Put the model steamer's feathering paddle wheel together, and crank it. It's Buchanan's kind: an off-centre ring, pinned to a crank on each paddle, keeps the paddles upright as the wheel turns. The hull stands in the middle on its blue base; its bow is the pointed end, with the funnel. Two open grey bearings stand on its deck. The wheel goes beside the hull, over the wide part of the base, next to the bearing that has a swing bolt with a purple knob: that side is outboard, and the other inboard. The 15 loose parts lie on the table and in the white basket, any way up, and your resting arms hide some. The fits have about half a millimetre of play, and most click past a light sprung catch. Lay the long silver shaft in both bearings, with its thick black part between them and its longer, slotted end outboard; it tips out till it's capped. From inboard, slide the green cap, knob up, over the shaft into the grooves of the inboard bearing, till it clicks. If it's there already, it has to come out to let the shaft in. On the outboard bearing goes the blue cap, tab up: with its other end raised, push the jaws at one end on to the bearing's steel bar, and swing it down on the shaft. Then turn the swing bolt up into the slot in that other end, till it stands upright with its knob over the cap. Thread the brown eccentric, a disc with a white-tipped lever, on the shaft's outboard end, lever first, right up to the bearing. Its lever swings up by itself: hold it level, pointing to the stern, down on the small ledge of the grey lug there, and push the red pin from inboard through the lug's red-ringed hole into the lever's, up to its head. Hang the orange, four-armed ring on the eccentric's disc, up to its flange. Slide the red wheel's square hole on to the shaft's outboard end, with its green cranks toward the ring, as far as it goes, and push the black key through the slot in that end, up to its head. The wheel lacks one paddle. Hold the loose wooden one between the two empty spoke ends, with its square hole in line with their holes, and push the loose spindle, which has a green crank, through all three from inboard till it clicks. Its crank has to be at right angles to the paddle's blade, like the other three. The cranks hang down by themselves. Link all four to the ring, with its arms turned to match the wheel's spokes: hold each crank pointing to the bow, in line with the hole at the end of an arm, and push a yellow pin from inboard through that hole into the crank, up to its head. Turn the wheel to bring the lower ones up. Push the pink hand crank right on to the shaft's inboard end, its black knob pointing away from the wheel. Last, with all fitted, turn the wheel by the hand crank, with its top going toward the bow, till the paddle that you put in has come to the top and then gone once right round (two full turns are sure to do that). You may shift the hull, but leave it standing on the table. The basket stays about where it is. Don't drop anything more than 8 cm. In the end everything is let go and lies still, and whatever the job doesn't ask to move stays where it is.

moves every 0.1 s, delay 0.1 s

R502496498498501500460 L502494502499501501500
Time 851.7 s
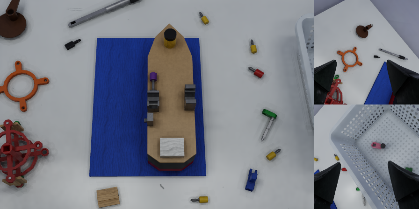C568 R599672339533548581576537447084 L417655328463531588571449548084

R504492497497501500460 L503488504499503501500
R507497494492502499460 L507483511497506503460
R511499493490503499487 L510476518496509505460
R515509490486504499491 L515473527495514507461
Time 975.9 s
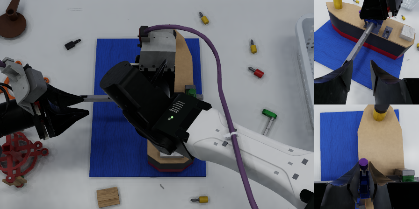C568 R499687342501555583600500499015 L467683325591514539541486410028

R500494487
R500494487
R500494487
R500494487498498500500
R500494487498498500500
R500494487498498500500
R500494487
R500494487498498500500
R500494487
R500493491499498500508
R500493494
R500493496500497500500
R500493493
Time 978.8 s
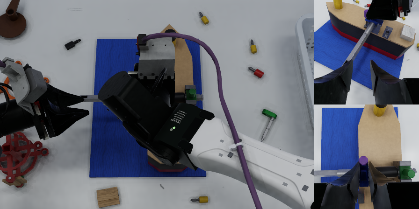C568 R499685338500554584600498502015 L467683325591514539541486410028

hold
R500500501501500501514
R500500501501500501509
R500500501501500501506
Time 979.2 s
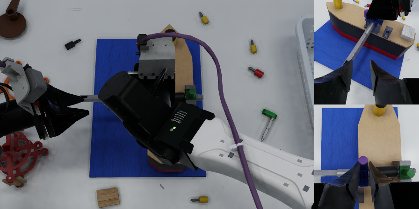C568 R499685338499554584600498502022 L467683325591514539541486410028

R498503502
R498507503
R498508503
R498508503
R498508505499500500500
R499508508
R499507510498499501500
R497507511498498502500
R497507510498498502500
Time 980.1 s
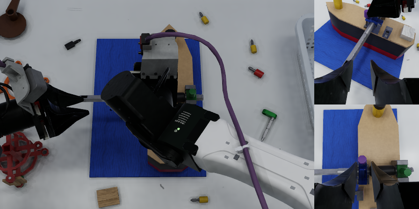C568 R500684338498554584600499502024 L467683325591514539541486410028

R496506509
R495505507
R495505507
R496505508
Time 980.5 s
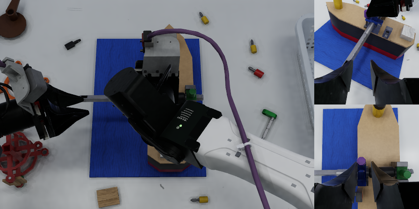C568 R500684338498555583600500503024 L467683325591514539541486410028

R496505508
R496505508
R496505508
R496504507
R496505507
R496505505
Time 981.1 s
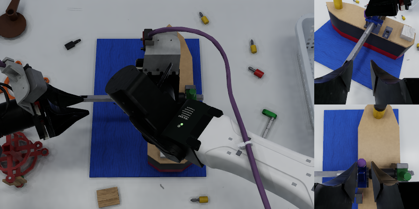C568 R500684339497555583600501503024 L467683325591514539541486410028

R496506503
R497506503
R497506502
R497506502
R497506503
R497507503
R497506503
R497507502
R497507502
R497507503
R497507503
R497506502
R497507502
R497507502
R497507502
R497507502
R497507502
R498507502
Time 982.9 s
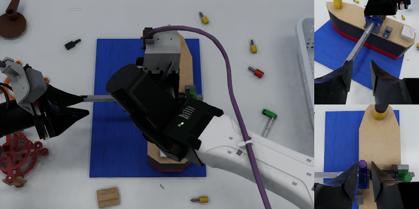C568 R499683339496555584600502503024 L467683325591514539541486410028

R498507502
R499506502
R499504501
R500503501
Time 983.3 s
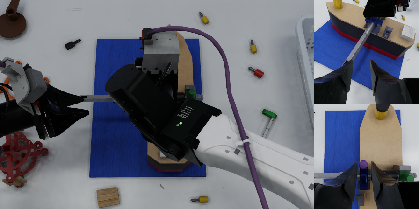C568 R499684340496555583600502504024 L467683325591514539541486410028

R500503501
R500503501
R500503501
R500503501
R500503501
R500503501
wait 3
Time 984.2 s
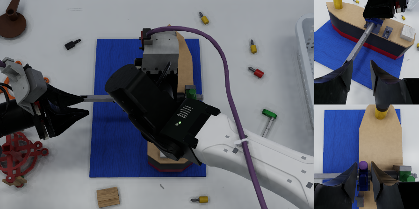C568 R499685340496555583600501504024 L467683325591514539541486410028

R499500500500500500494
R500500500500500500494
R500500500500500500487
R499499500500500500489
R499499500500500500491
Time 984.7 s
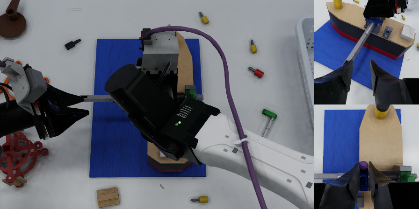C568 R499685340496555583600501504015 L467683325591514539541486410028

R500499500500500500491
R500499500500500500495
R500499500500500500495
R500499498501501499494
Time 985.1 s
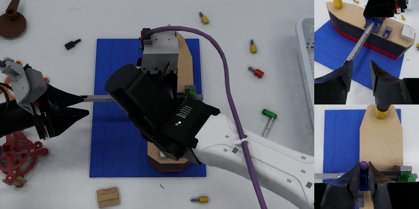C568 R499685340496555583600501504015 L467683325591514539541486410028

R500499495501501499504
R500499493
R501499493502502498500
R501499494502502498500
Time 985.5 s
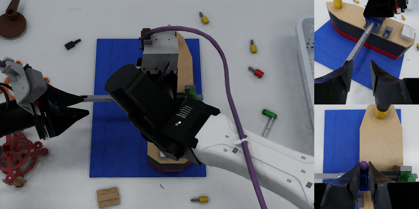C568 R499685340496555583600501504015 L467683325591514539541486410028

R501499494502502498500
R502499494501502498500
R502499494
R501499494
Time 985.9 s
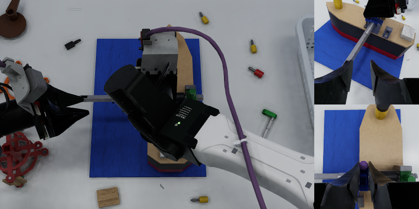C568 R499685340496555583600501504015 L467683325591514539541486410028

R501499494
R501499494
R502499494
R501499494
R502499494
R502499494
R501499494
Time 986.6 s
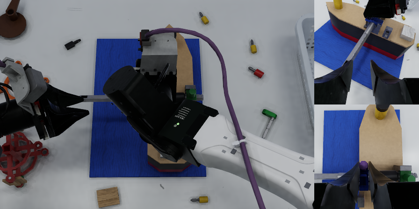C568 R499685340497554584600500503015 L467683325591514539541486410028

R502499495
R502499495
R502499494
R501499494
R501499494
R502499495
R502499495
R501499494
R501499494
R502499495
R502499495
R502499495
R502499495
R501499494
R501499495
R502499495
R502499495
R502500495
